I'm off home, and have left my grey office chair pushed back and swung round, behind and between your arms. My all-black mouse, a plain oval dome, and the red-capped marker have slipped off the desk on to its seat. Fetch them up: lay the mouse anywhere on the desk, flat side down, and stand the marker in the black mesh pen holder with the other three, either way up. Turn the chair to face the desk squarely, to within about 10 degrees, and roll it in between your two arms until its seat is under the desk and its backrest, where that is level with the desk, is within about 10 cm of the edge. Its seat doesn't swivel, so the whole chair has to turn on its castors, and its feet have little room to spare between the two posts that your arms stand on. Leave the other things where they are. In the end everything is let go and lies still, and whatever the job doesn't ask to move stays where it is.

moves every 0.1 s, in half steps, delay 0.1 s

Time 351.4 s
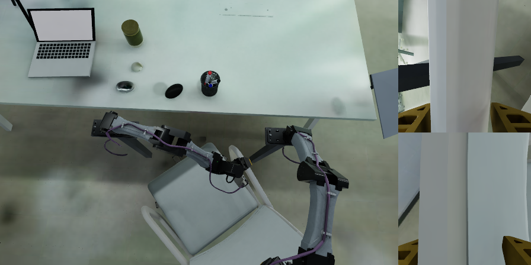C575 R558720175466585461444515581055 L563791280576564511443575465043

R420496549507530511500 L527494532502510496500
R395494565509538513500 L538494541501514494500
R378494577511546515500 L544494548499516494500
R357494594511554517500 L549494554499518492500
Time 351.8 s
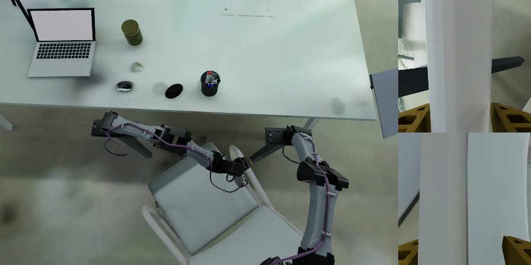C575 R557720175465585461445515582055 L563791280576564507441574469043

R363494592511550517500 L545494552501512492500
R373494587513546517500 L536494549501504492500
R364494600516550519500 L539494553503504490500
R383496590516544519500 L534494547501502490500
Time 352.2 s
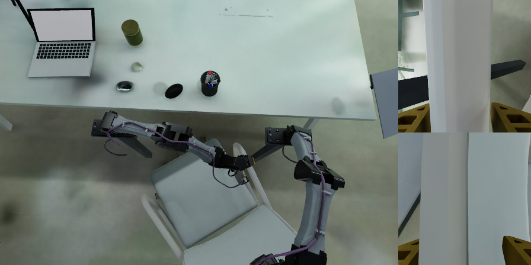C575 R550720178462585464453516587056 L566791283576565500437574474043

R393496589518542519500 L536494545499502490500
R388496600517544517500 L538494545497508490500
R381496608517548515500 L542494545497516490500
R396498599517542515500 L537494539495512492500
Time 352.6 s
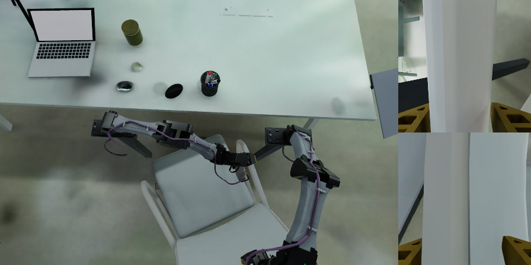C575 R542719183457584468462515591055 L568791285576565497436574480043

R385498612517546515500 L536494541497514492500
R398498603517540515500 L529494538497508492500
R391498614517544513500 L529494540497512492500
R405498606519540512500 L527494538495508492500
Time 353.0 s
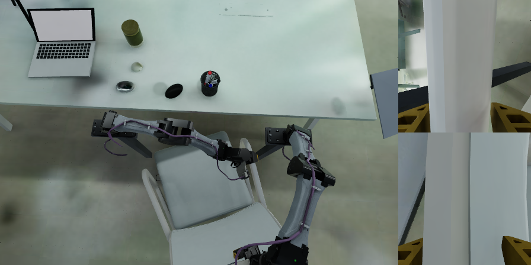C575 R534719187454584472470515594055 L571791287576564489435575486043

R398498617519542512500 L527494538495512492500
R388498628519546512500 L527494540496516494500
R404500619519540512500 L525494536496512494500
R413500614521538512500 L523494534498506494500
